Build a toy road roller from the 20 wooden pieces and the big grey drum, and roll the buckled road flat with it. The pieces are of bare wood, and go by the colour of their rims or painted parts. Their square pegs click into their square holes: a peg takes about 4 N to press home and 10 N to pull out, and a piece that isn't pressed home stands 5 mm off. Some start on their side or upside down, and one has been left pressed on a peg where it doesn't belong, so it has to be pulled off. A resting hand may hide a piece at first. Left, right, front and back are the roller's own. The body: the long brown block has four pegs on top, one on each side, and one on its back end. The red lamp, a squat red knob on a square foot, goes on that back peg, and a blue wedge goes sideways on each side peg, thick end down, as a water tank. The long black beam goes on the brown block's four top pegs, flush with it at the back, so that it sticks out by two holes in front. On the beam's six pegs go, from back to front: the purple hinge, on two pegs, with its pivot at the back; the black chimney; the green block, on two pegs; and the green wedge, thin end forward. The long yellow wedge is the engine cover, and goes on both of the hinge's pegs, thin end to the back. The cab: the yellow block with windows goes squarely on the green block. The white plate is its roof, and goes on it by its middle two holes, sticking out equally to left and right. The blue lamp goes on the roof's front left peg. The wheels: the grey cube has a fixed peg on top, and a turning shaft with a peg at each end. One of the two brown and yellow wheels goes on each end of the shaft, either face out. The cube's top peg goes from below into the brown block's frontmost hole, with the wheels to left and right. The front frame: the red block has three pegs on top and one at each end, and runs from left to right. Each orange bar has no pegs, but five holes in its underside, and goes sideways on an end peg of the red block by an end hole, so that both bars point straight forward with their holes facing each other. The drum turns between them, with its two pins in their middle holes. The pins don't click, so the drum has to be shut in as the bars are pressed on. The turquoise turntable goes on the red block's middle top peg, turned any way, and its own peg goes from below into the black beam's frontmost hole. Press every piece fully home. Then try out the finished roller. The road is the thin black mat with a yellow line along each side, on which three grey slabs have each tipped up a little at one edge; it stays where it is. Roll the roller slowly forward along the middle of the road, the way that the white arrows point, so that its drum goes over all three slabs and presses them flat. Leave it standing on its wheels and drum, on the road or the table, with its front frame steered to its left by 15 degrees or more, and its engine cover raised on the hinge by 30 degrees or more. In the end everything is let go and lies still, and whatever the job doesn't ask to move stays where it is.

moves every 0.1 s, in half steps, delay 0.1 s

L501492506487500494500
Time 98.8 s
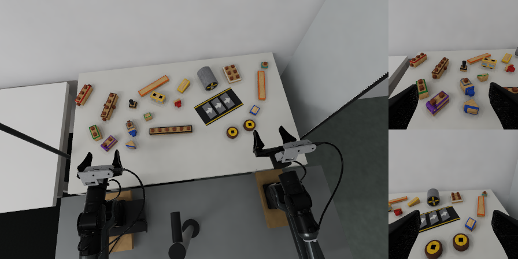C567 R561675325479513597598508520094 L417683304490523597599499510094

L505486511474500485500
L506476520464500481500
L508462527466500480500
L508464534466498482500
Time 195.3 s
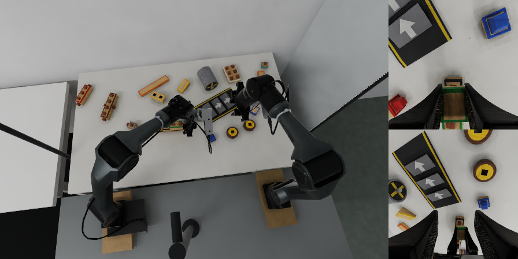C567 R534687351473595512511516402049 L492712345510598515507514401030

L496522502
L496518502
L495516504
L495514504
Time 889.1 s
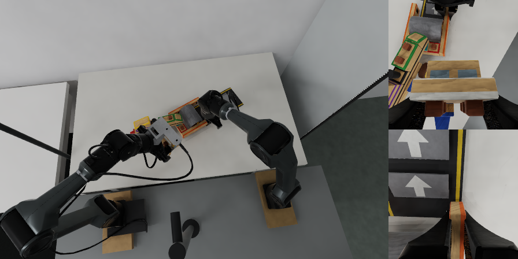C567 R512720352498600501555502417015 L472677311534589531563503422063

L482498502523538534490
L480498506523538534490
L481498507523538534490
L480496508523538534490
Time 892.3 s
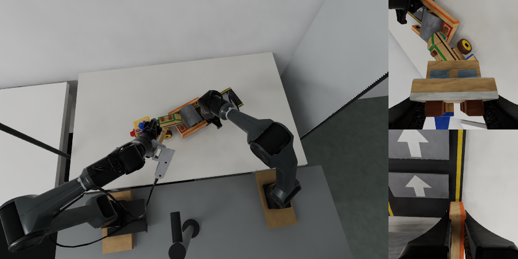C567 R512720352498600501555502417015 L461670317502583556459552425063

L485490531517522540490
L486492532516520537490
L487492530513518535490
L488494528512516532490
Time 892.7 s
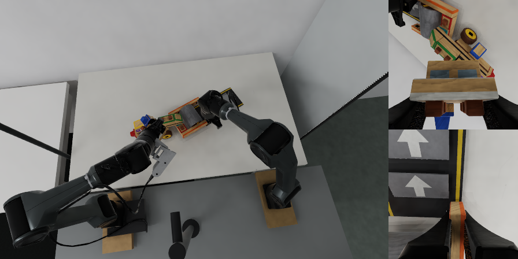C567 R512720352498600501555502417015 L461669321496578562439547436063

L491494528512514529490
L491494528511512527490
L490496529511512527490
L491496532511510527490
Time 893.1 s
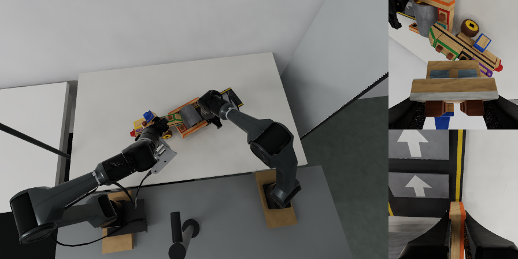C567 R512720352498600501555502417015 L462670325492576565430542442063

L491496532511510527490
L490496534511510527490
L488496533511510527490
L488496533511510527490
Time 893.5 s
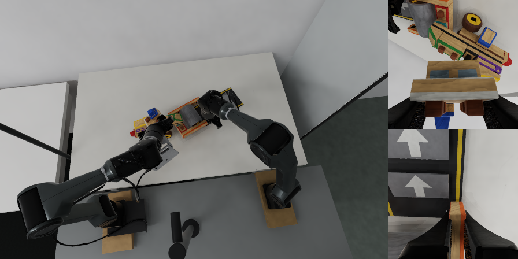C567 R512720352498600501555502417016 L464672328490574567423537448063

L488496533511510527490
L487496534511510527490
L485496533510510528490
L485494533510508528490
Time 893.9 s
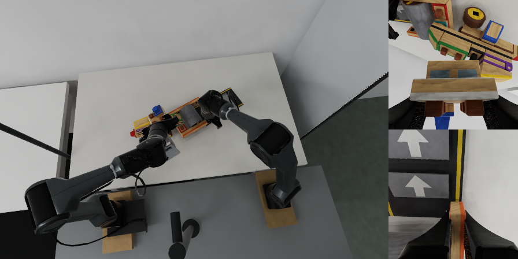C567 R512720352498600501555502417016 L466674331488571569416530455063

L485494531510508528490
L485494531511508527490
L484494532511510527490
L484494532510510528490
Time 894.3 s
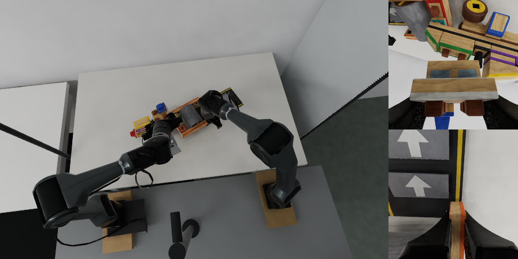C567 R512720352498600501555502417016 L467676335486569571411522461063

L482496531510510528490
L480496530510508528490
L476490522509504523490
L475490517510500518490
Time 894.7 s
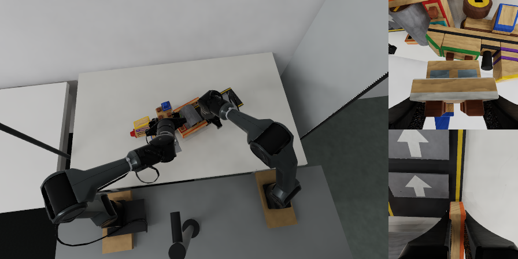C567 R512720352498600501555502417016 L470680339486566573406514469063

L472492513509498515490
L470494513509498515490
L469498511509498515490
L467500510509498515490
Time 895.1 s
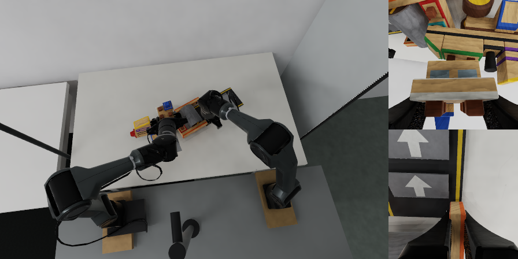C567 R512720352498600501555502417016 L470682340485565574405511471063

L466498511509496515490
L466492511508496513490
L466492508507494512490
L468492505507494512490
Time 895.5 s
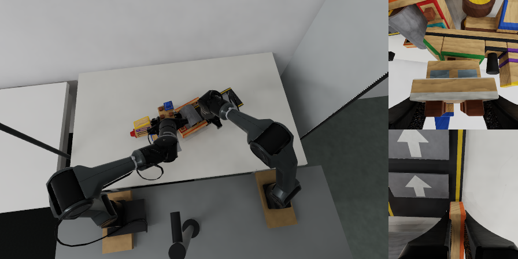C567 R512720352498600501555502417016 L470682341486564575404511473063

L468492505505494511490
L466492504505494511490
L466492504504494512490
L470492502505494511490
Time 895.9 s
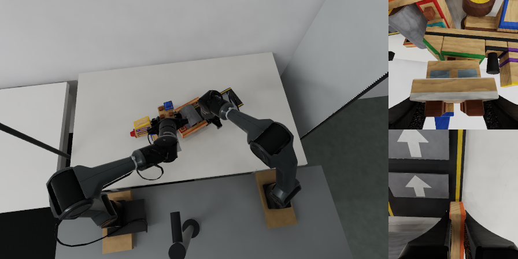C567 R512720352497600501555502417016 L470682341485564576404510473063

L473492501503494509490
L480492501503494507490
L490492501
L499490502
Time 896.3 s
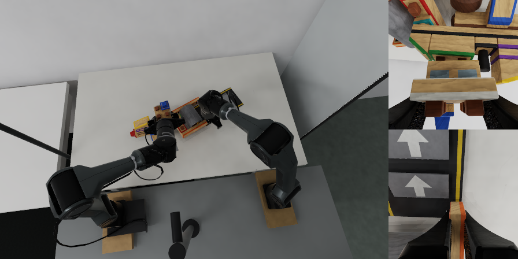C567 R512720352497600501555502417016 L466683341480562576405506470063

L502492501
L502492501
L502492501
L502492501
L502494501
L502494501
L502496501
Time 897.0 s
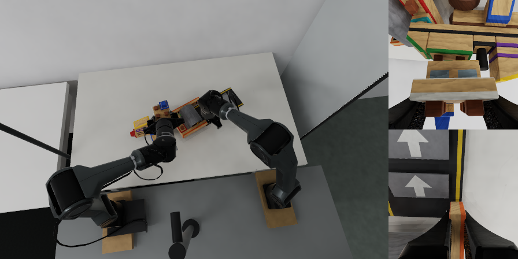C567 R512720352497600501555502417016 L466682341480562576405506470063

hold
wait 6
L503502499499502497490
L504504501501502496490
L504510501
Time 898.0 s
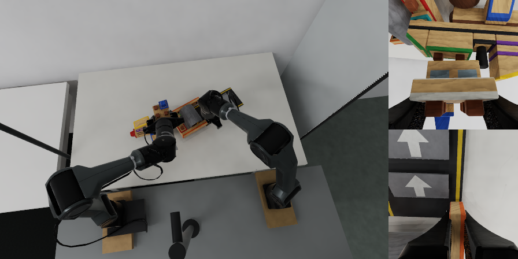C567 R512720352497600501555502417016 L466682341480561576405506470063

L500516500
L498518499
L497520498
L497518498
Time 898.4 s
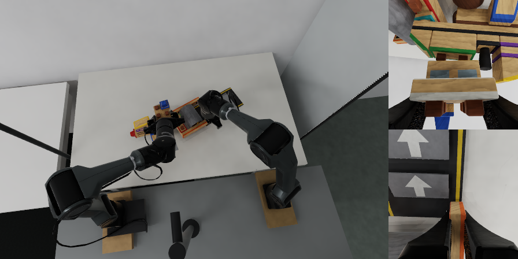C567 R512720352497600501555502417016 L467682342482561577405508471063

L497520498
L497518498
L497516498
L497514498
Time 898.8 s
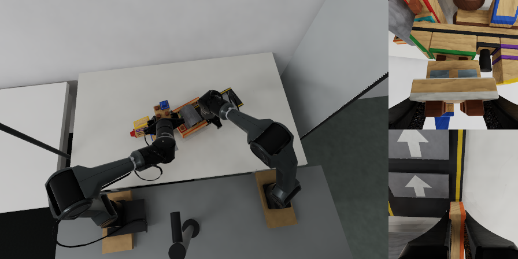C567 R512720352497600501555502417016 L467683342482561577405509471063

L497514498
L497514498
L497512498
L497512498
L498512499
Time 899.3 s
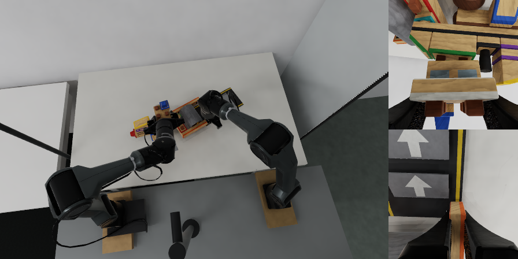C567 R512720352497600501555502417016 L466683342482560578405509471063

L498510499
L498510499
L499510497
L499508497
L497508501
L498506503
L499506504
L501506506
L502508508
L503508509
L505508511
L505508511
L505510511
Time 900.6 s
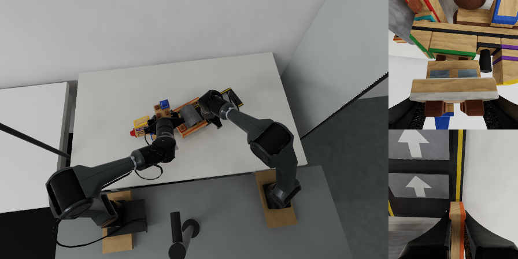C567 R512720352497600501555502417016 L467683342482560578405509471063

L504510508
L504510508
L504510505
L504510505
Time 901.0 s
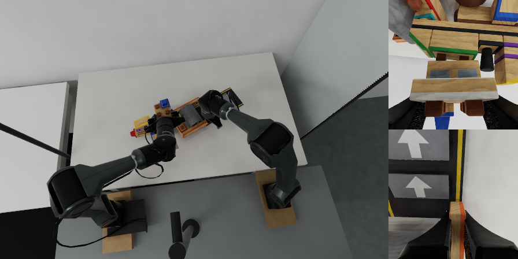C567 R512720352497600501555502417016 L467683343482560578405508471063

L504510505
L504510505
L502510504
L503510502
L505510503
L509508504
L514508504499502502490
L511508505
L509500504
L508502506497500505490
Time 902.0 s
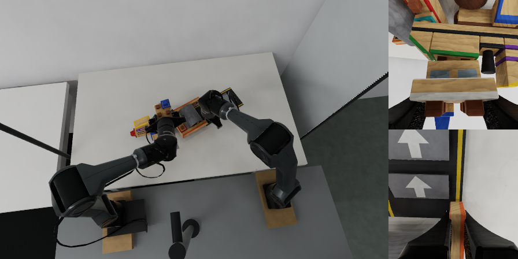C567 R512720352497600501555502417016 L467684343481561577405508471063

L510504507493500510490
L509506508491498513490
L506506509488498514490
L504508508485500512490
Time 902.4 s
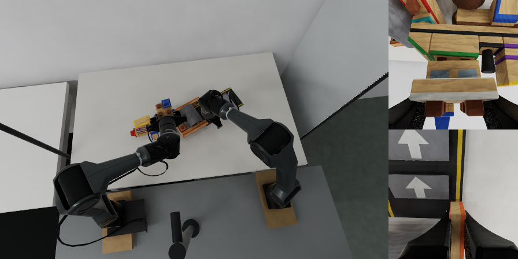C567 R512720352497600501555502416016 L468684344477562575405502470063

L504510508483500508490
L503510507482500502490
L501510506482500498490
L498530496484498499490
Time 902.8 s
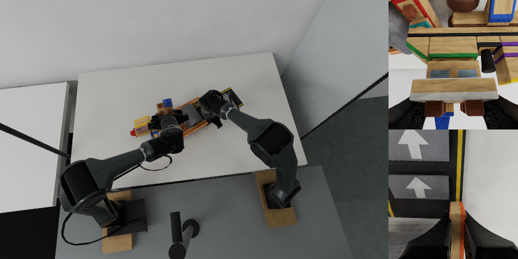C567 R512720352497600501555502416016 L468685345475567570405495470063

L493550488482498502490
L489568481480496506490
L486584474476496508490
L489578473480498513490
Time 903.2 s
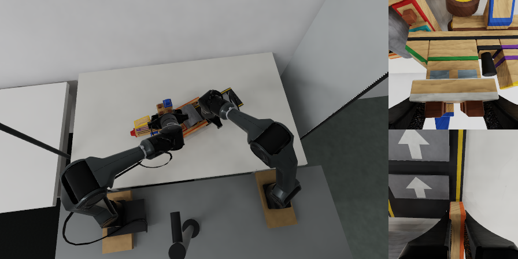C567 R512720352497600501555502417016 L468686345474569567405495470063

L489574473482502519490
L489570473486498510490
L486568474491492503490
L485568476483492501490
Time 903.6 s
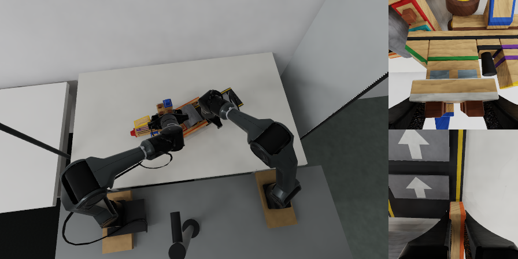C567 R512720352498600501555502417016 L468686345474568569405494470063

L487568477474494495490
L485570476468498501490
L485574476464500507490
L487572472471496515490
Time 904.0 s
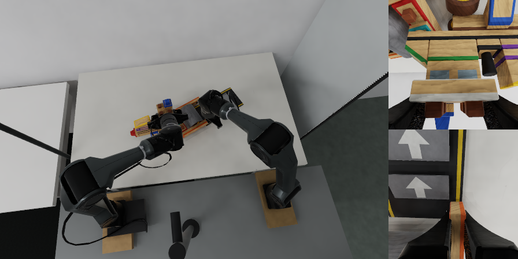C567 R512720352497600501555502417016 L468686345475569568405495471063

L488570471478490519490
L493544478488492511490
L492520490497496505490
L497502498501502498490
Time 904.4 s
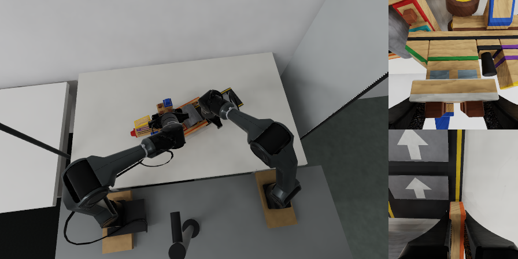C567 R512720352498600501554502416016 L468686345473570566405494468063

L501488503506504494490
L502492501503504495490
L503494502
L503494502
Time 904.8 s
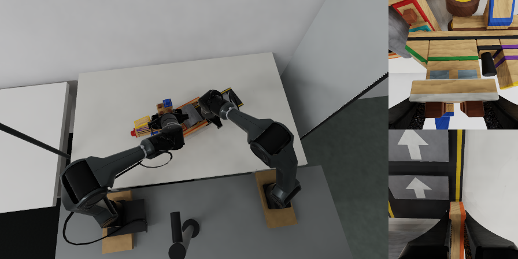C567 R512720352498600501555502416016 L468686345474569567405495469063

L503494502
L503494502
L503494502
L503494502
L503494502
L504494501
L504492501503502499490
L503492502
L501492503
L501492503
L501492503
L501492503
L501492503
L501492503
L501492503
L501492503
L501492503
L501492503
L501492503
L501492503
L501492503
L501492503
L501492503
L502492501
L502492501
L501492503
L499492502
L501492503
L501492503
L501492503
L501492503
L502492501
L502492501
L501492503
L501492503
L502492501
L502492501
L501492503
L501492503
L501492503
L501492503
L501492503
L501492503
L498492503
L498492503503500499490
L498492503
L498492503
L499492502
L501492503
L501492503
L499492502
L499492502
L499492502
L499498502
L500502500
L500506500500500500490
L501508498
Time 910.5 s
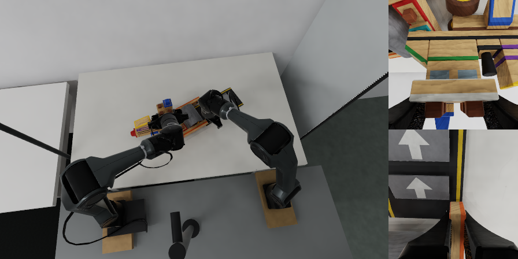C567 R512720352497600501555502417016 L468686345474569568405495469063

L501508498
L501508498
L501508498498500499519
L501508498498500499519
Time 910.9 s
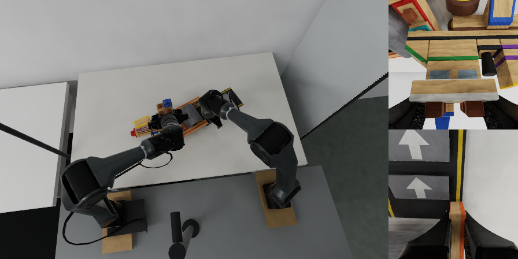C567 R512720352497600501555502417016 L468686345474569568405495469064

L501506498498500499516
L502490501
L502484501
L502486501
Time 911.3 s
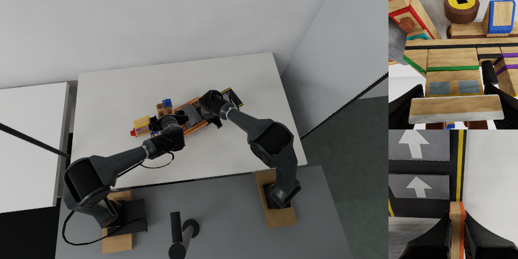C567 R512720352497600501555502417016 L468689345473570566405493469080

L502486501
L511466483
L521448464
L512430460501500498500
L500420464502498497500
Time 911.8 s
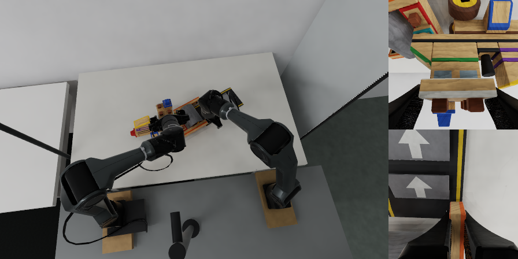C567 R512720352497600501555502417016 L469684342474570567405496468080

L494440477
L479446498502496497500
L471452515503494495500
L468452522504494493500
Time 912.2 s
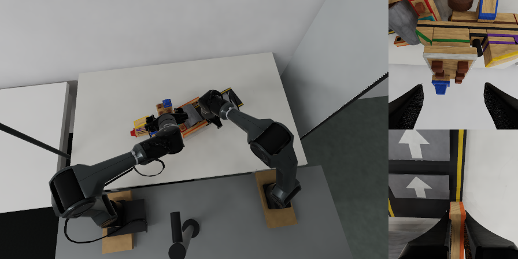C567 R512720352497600501555502417016 L468673339475570567406500466080

L476466518504496498500
L480472516504496498500
L484476513
L484476513504498498500
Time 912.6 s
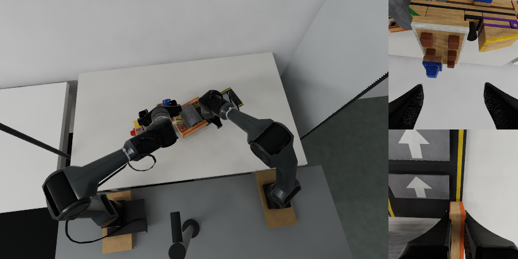C567 R512720352497600501555502417016 L464667342475569568407503462080

L484476513
L488480511504500498500
L491482511
L493484510504500498500
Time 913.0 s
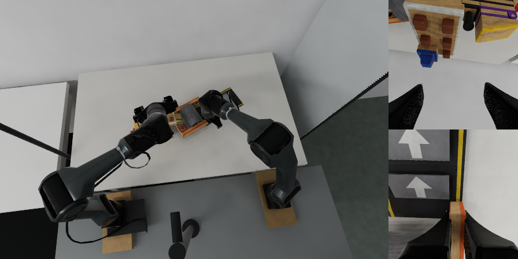C567 R512720352497600501555502417016 L461664344475569568408505461080

L495486511
L495486511504500498500
L498488511
L502492508
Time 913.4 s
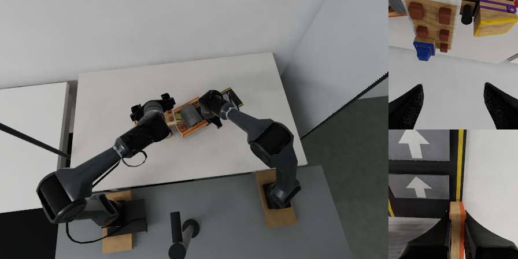C567 R512720352497600501555502417016 L459662345474568569409507459080

L506496506
L507498504
L506498506
L504498505
L504498505
L505498503
L503498502
hold
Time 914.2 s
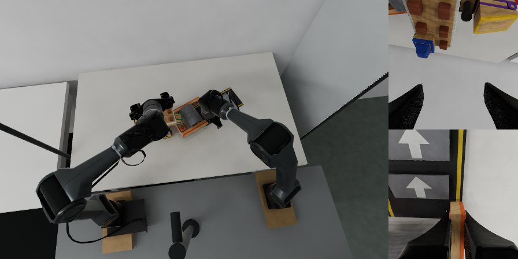C567 R512720352497600501555502417016 L459661345475568569409507459080

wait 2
R505498503
R510496507
R517498507502502501490
R523498508
R529498510
R532498509
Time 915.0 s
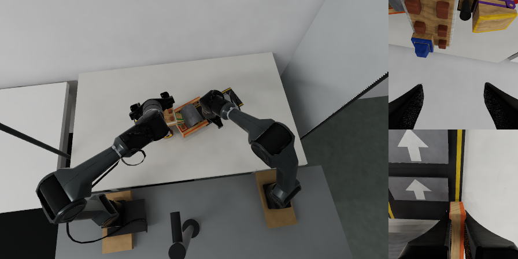C567 R513720352497600501555503416016 L459661345475568569409507460080

R534498510
R533496512
R532494514
R533492515499502497490
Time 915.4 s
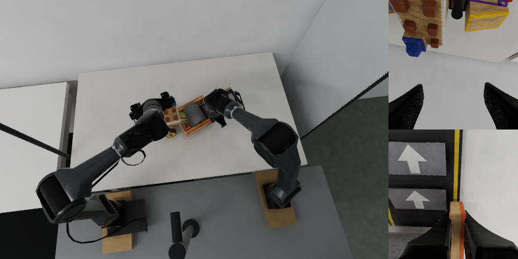C567 R517720354497600502555503417016 L459661345475568569409507460080

R533492515
R532492516
R533492519
R533492519
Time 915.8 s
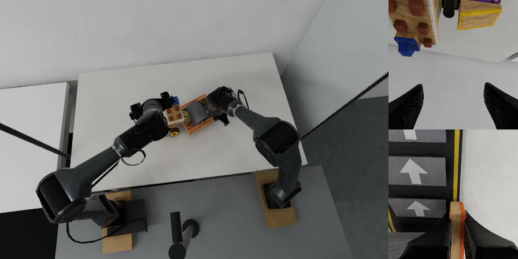C567 R519720356497600501555503417016 L459661345475568569409507460080

R533492519
R536492519
R537494520
R537494520
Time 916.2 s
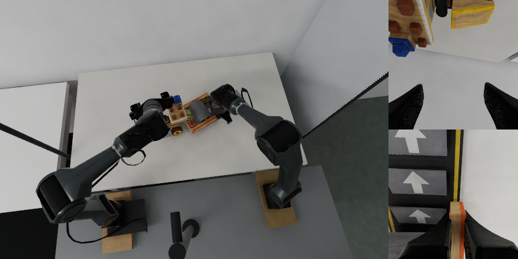C567 R522719357497600501556503417016 L459661345475568569409507460080

R537496520
R538496518
R538498518
R537498517
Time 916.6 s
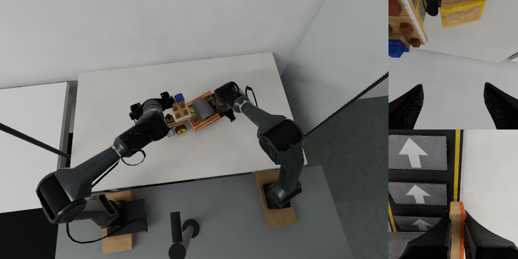C567 R526719360497600501555503417016 L459661345475568569409507460080

R534498518
R534498518
R536498519
R540498519
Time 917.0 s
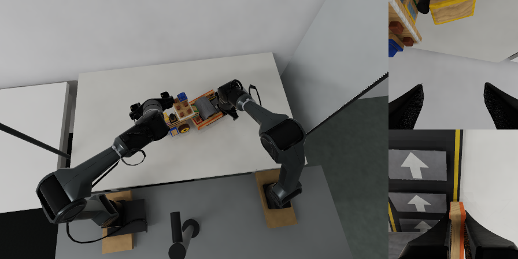C567 R529719362497600501556503417016 L459661345475568569409507460080

R538498518
R534500518
R531500518
R531498518
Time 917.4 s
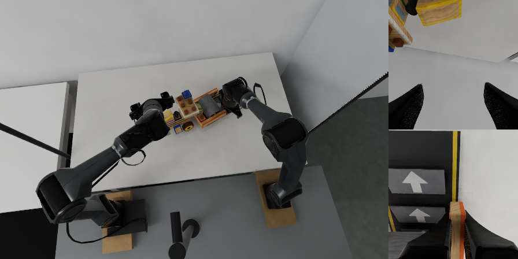C567 R533719364497600501555503416016 L459661345475568569409507460080

R531498518
R529498517
R525498517
R525500517
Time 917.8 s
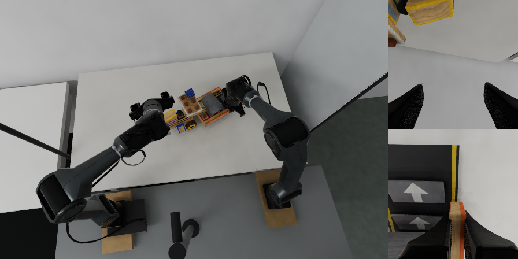C567 R536719365497600501555503417016 L459661345475568569409507460080

R525498517
R525498517
R519498515
R512498510
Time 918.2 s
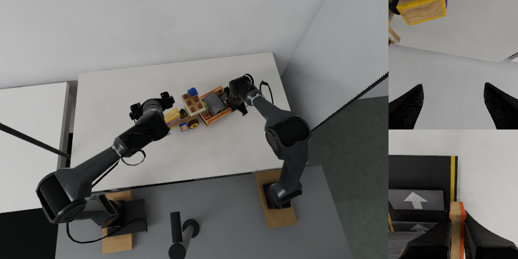C567 R539719366497600501555502416016 L459661345475568569409507460080

R511498509
R511498509
R511498509
R511498509
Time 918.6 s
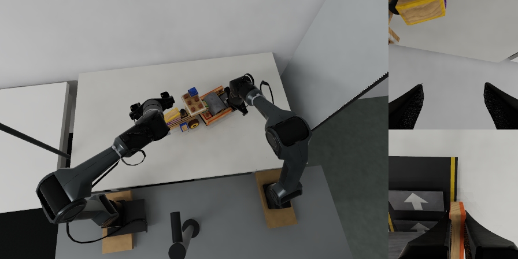C567 R539719367497600501555502417016 L459661345475568569409507460080

R509498508
R506498506
R504498505
hold
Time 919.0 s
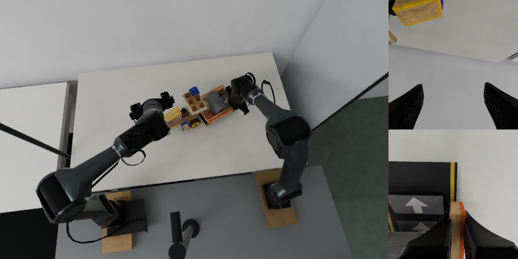C567 R540719367497600501555502416016 L459661345475568569409507460080

hold
R494500501
R494500501
R496500499
R496500499
R496500499
R496500499
R496500499
hold
R504500505
R512500510
R516500513
R521500516
